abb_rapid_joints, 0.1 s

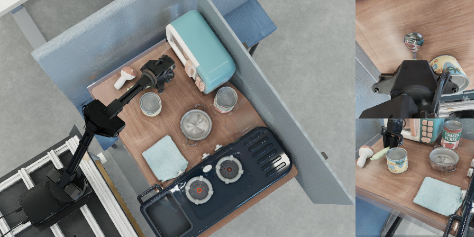R joints 17 41 -21 11 83 27, 374 139 38, -30 7 -95, -24 -97 1, 18. Camera 243 -204 1475, 9 14 -99, 84 -54 0
MoveAbsJ [16.7,41.0,-20.9,10.7,82.8,27.1], vmax, fine, tool0;
g_MoveTo 18.3;

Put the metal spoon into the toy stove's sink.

MoveAbsJ [16.7,37.7,-22.1,10.4,86.1,27.9], vmax, fine, tool0;
g_MoveTo 0.0;
